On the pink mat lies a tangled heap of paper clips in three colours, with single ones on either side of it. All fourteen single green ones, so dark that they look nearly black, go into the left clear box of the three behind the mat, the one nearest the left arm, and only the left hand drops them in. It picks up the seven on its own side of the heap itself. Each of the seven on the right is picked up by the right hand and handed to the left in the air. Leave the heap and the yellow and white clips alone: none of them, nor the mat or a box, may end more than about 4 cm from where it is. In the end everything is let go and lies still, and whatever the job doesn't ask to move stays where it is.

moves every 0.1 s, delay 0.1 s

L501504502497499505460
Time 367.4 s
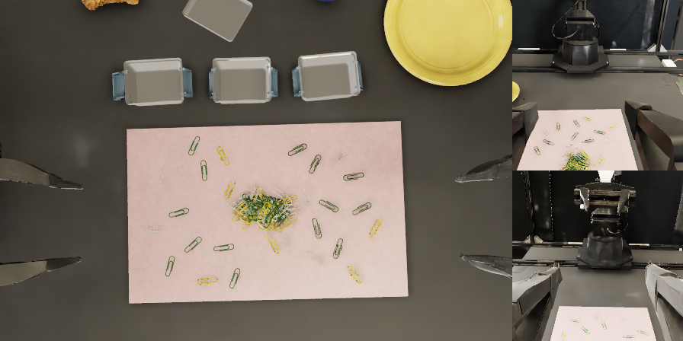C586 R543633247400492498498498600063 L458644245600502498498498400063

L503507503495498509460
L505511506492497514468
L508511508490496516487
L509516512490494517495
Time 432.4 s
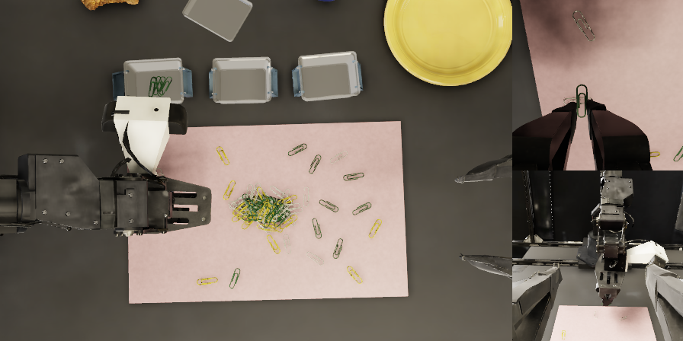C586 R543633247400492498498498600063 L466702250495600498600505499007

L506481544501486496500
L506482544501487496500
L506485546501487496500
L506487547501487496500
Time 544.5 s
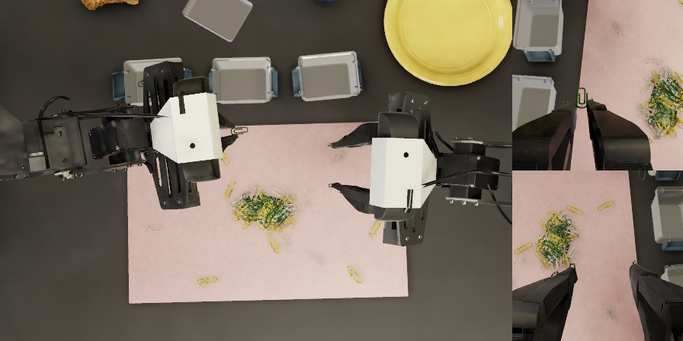C586 R521672261429569510503489599040 L492678272566574516514509401007

R528504485498498498500 L465519524496489506500
R529505484497498498500 L466522523496489506500
R529505484497499498500 L467524523496488506500
R528506485497499497500 L468524522496489506500
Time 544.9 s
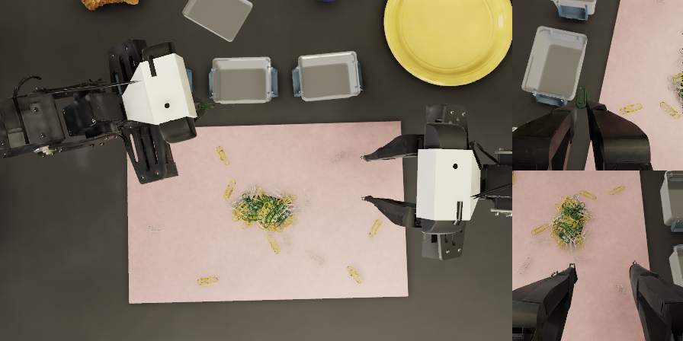C586 R530670257428569507503492600040 L482684280559578520526505404007

R528507484497498497500 L470526521496489505500
R527508486497498497500 L473528519496489505500
R525509487497498497500 L475529516495490505500
R518510490498499497500 L481524510497494505500
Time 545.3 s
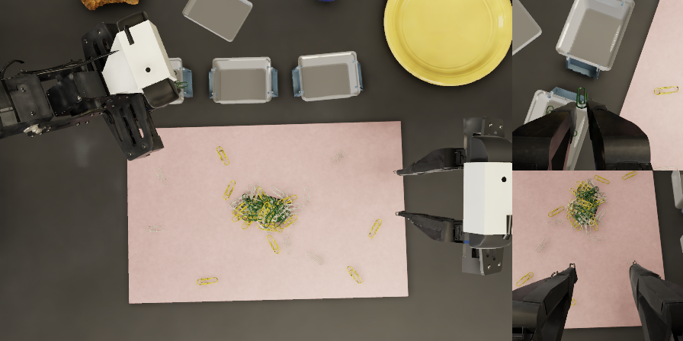C586 R538668253427568505501495600040 L473691287553581524538502408007

R515510491498499497500 L484522507496495505500
R513511492498499497500 L487522505496496505500
R513511493498499496500 L487522505496495505500
R512511493498499496500 L488519503497496505500
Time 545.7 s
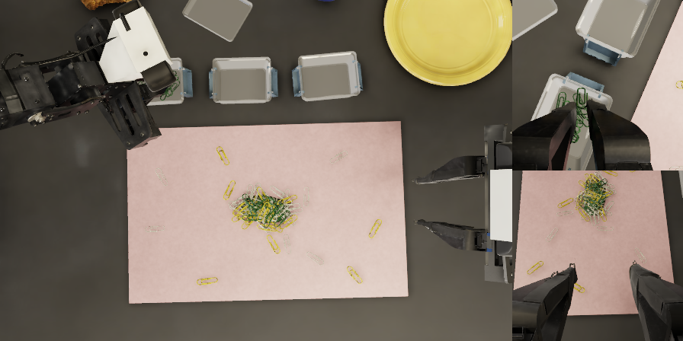C586 R543668251427568503501496600040 L470696290548584524544500410007

R510511494498499496500 L489516502498497504500
R508511495499499497500 L491514501498498504500
R507511495499499497500 L491514501498498504500
R507511494499499496500 L492514500497498504500
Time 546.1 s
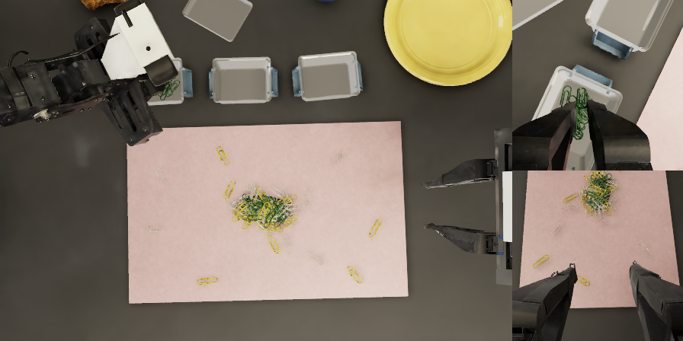C586 R545668250426568502500498600040 L469699291546586524547500412007

R508511494498500496500 L492515500497498505500
R508512495498500496500 L493512501497498504500
R506511496499499497500 L494508501498499503500
R504511497500499496500 L496505502
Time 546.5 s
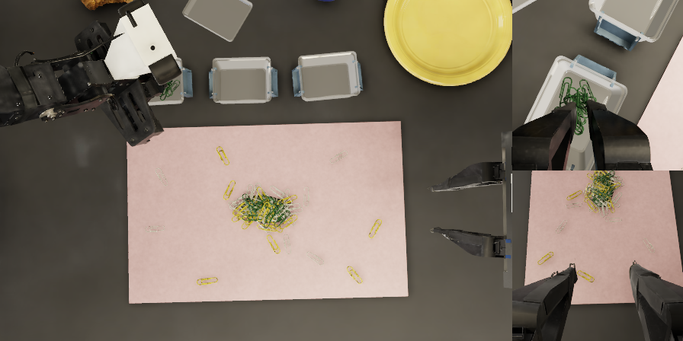C586 R547668249426568501501499600040 L468703291542588522549499413007

R503511497500499496500 L497504501
R502511497500499496500 L497503501
R502511498500499496500 L497502501
R502510498499500497500 L496502501
